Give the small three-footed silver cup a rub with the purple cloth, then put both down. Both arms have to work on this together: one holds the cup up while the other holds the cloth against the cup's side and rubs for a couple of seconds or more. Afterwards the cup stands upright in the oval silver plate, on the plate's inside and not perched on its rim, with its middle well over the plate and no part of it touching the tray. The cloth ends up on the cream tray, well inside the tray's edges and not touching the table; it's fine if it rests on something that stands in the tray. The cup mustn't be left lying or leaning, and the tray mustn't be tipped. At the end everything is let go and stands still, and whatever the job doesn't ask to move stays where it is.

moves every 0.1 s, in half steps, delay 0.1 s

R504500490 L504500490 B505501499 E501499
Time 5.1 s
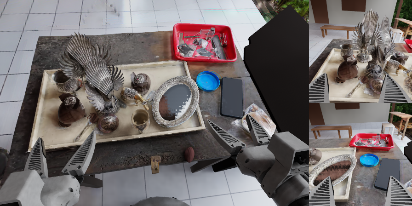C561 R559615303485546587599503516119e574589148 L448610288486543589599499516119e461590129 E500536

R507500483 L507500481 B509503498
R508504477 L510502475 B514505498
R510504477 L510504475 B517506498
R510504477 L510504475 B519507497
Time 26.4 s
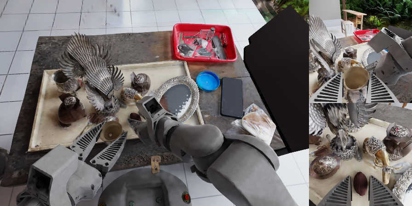C561 R489639314457574552577500564038e564582202 L479608292536547580591501459054e423592150 E500536

R498502498
hold
hold
R500502500502500500483
R500504500502500500483
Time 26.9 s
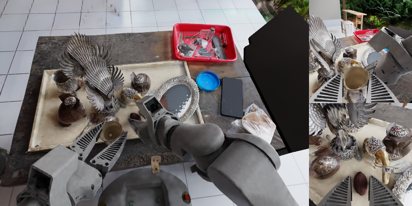C561 R488639313457574551577501564033e564582202 L479608292536547580591501459054e423592150 E500536

R500504500500500500494
hold
hold
hold
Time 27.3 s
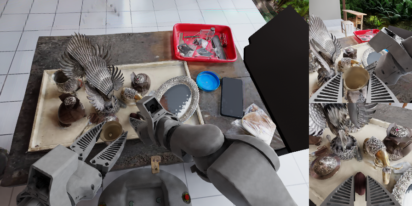C561 R488639313456574551577501564024e564582201 L479608292536547580591501459054e423592150 E500536

hold
R500502500500500500494
R500502500500500500494
R500502500500500500494
R500502500500500500504
hold
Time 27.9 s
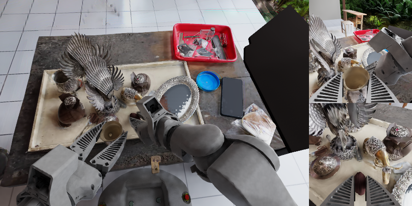C561 R488639314456574551577501564024e564582201 L479608292536547580591501459054e423592150 E500536

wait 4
R500492498
R502480498
R506460497
R506446497502496500500
R521436492502486502500e556478526 L507502513
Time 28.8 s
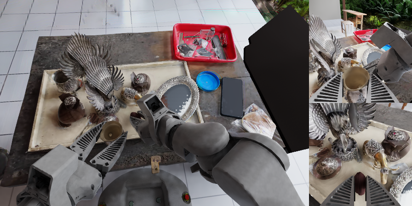C561 R489634313457574551576500564023e566581203 L479608292536547580591501459054e423592151 E500536

R535430490502480502500 L512502523
R559436494506474501500 L522500542500496500490
R562446488506468503500 L524500559502494502490
R565454495506472503500 L531500572502494500490
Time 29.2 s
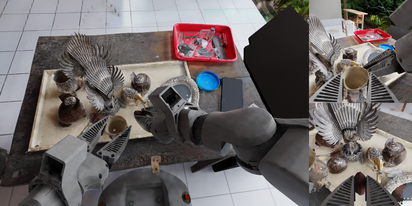C561 R495623308446573543564502577023e580575207 L482609297534548581592501460054e426592156 E500536

R557456498506474501500e591444511 L534498584502492500490
R536464500504478500500e563450513 L534494578502492500490
R529462513506482503500 L531492570502494498490
R505474515504488502504 L525494553e518488542
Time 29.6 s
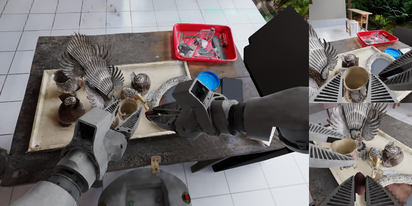C561 R503616306438571534548501587020e595566209 L488611312530548582594501465054e433591168 E500536

R490486517502496500504 L518494538502498500490
R487490509502498500504 L512494519
R492494503502498500504 L507494507
R500500500500500500504 L500500500
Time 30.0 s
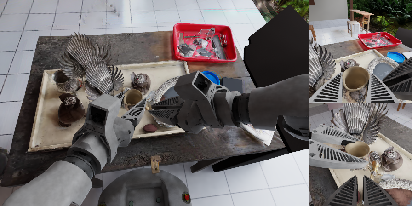C561 R503614308437571532545500589011e596564211 L490610318529548583594501466054e435589174 E500536

R500500500500500500504
R500500500500500500504
R500500500500500500504
R500500500500500500504
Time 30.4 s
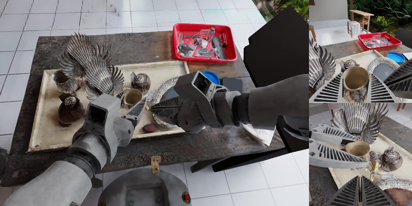C561 R503614308437571532545500589001e596564211 L490610318529547583594502466054e435589174 E500536

R500500500500500500504
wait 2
R498504498500508500540 L490498485
R496508496498516500540 L479496470
R492516483496524500540 L465500446
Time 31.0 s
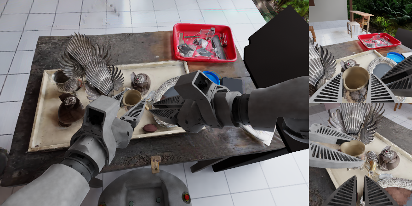C561 R504614309439571535549499587025e595566210 L489609317529547583594502466054e434590171 E500536

R490522479496532500522 L459502429
R485534468494536499511 L454504423
R482538464492538499500 L456506421
R478538462492538499500e413560463 L461506428
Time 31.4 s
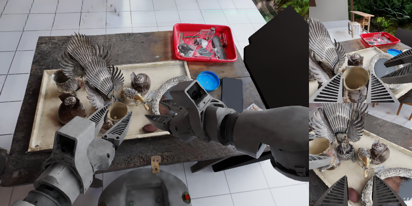C561 R505616309449571548568499574055e588574206 L481608306529547584594502467054e429592161 E500536

R472536461492536501500e425544464 L468506436
R486528476494542499500 L475506449
R487530474494546499500e400540451 L482506458
R485532470494546499500e389536442 L493506475
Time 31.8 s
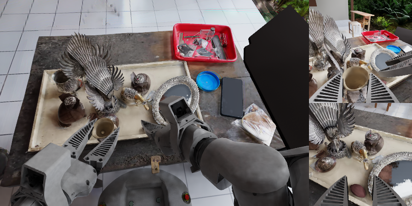C561 R503622305467574559587500550055e569584198 L473608293529547584594502467054e425593149 E500536

R483530472494546501500e353526424 L499504490
R473528471494538503500
R467528466492532503500
R475520473494528503500 Le488494503
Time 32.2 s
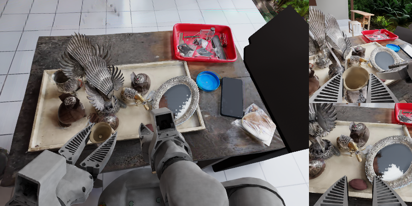C561 R503627302488575565598498520055e545588185 L472608291529547583594502466054e424593146 E500536

R478516478494522503500 Le485494505
R483512486496518504500 L494500501
R489510491498514504500
R497506494498508502500
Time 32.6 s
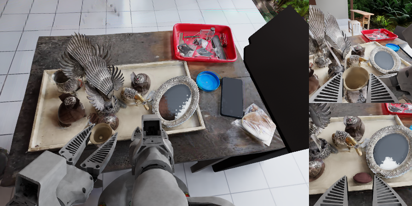C561 R500630299497577564600499505055e530584177 L472608290529548583594502466054e422592146 E500536

R500504496
hold
R504502500
R506502501
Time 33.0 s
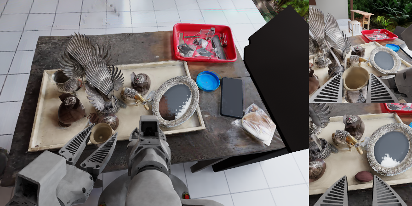C561 R499630299498578563600500503055e528583176 L472608290529548583594502466054e422592146 E500536

R506502501
hold
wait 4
R502504502
R502508504
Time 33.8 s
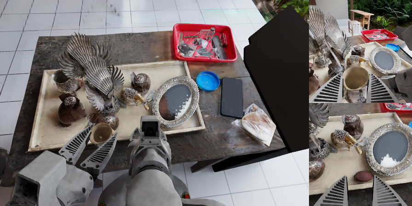C561 R500631299499578563600500503055e528583176 L472608291529548583594501466054e422592146 E500536

R503510508498502502500
R501508510
R497504510
R495506510e492494501
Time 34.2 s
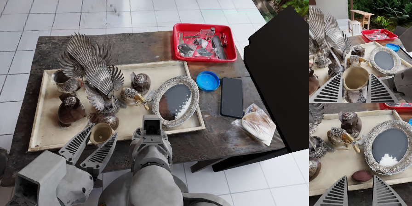C561 R501633300499579562600500501055e528583177 L472608291529548583594501466054e422592146 E500536

R497508510e492494501
R492506503
R495508506
R497508510
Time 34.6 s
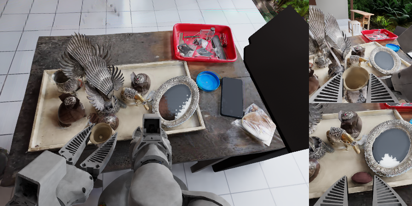C561 R501634301499578562600500502055e527582177 L472608291529548583594501466054e422592146 E500536

R499508508
R499508508
R499510510
R499508506
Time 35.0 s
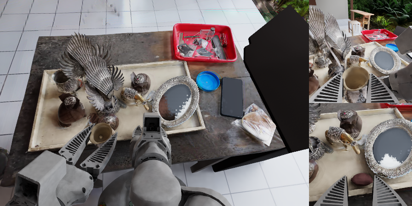C561 R501636303499578562600501501055e528582178 L472608291529548583594501466054e422592146 E500536

R500500500
R500500500
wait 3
R496500502
R492500503
R491502505
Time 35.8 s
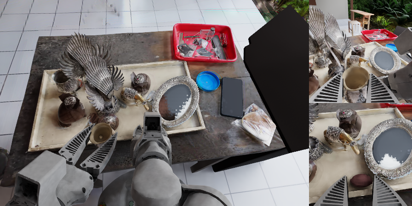C561 R501637303499578562600500501055e529583179 L472608291529548583594501466054e422592146 E500536

R493502505
R493504505
R495504508
R495504506
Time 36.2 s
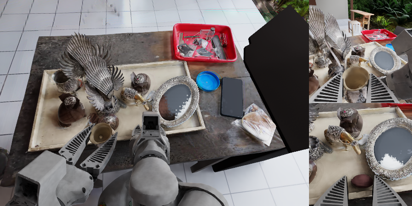C561 R500638304499578562600500502055e529582179 L472608291529548583594501466054e422592146 E500536

R497502506
R497502506
R497502506
R497502506
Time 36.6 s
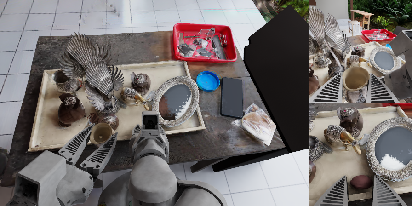C561 R500639305499578562600500502055e529582180 L472608291529548583594501466054e422592146 E500536

R500500500
R500500500
hold
hold
R500500500500500500489
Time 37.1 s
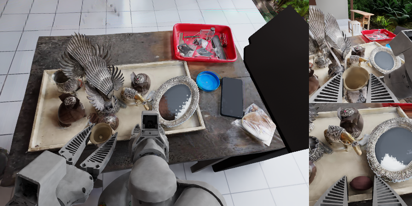C561 R500639305499578562600501502055e529582180 L472608290529548583594501466054e422592146 E500536

R498500500500500500489
R498500500500500500494
hold
hold
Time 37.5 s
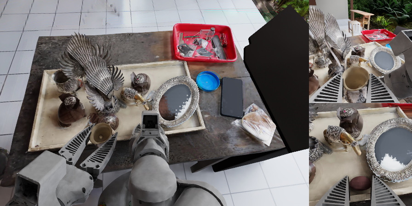C561 R500639305499578562600500501047e529582180 L472608290529548583594501466054e422592146 E500536

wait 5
R496498500500498500500
R494496499
R492492499500494500500
R492488499500490500500
R490482499500490500500
R490480499500490500500
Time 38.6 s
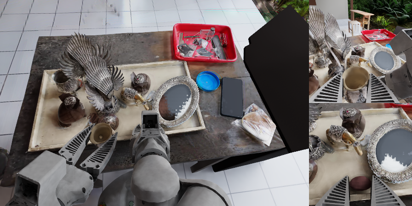C561 R500638305497578562600499506047e530583181 L472608290529548583594501466054e422592146 E500536

R490480499502490502500
R494480499502490502500
R494482497500490502500
R494482497500490500500
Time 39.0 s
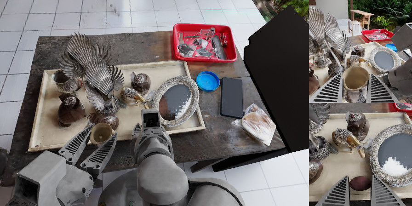C561 R499635304493578562599500512047e532583182 L472608290529548583594501466054e422592146 E500536

R496482500500492500500
R500484502500494500500
R504490504
R502496502
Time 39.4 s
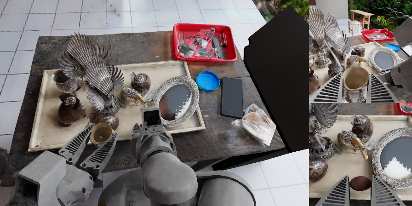C561 R498632304489578561599500517047e535584185 L472608290529548583594501466054e422592146 E500536

R496498498
R494498497
hold
hold
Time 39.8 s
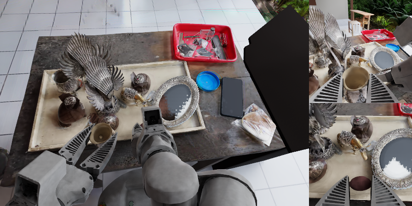C561 R498632304489578561599500517047e537584186 L472608290529548583594501466054e422592146 E500536

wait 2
R503500494500494500500
R507500491502488500500
R525500489502484498500
R524502480500478498500
R540500482502474496500
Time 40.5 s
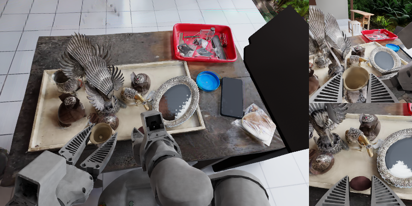C561 R497632300481578559596502529047e547587188 L472608290529548583594501466054e422592146 E500536

R541498476504470498500
R545500475504468496500
R541502470502464496500
R541500476502464496500e652456528
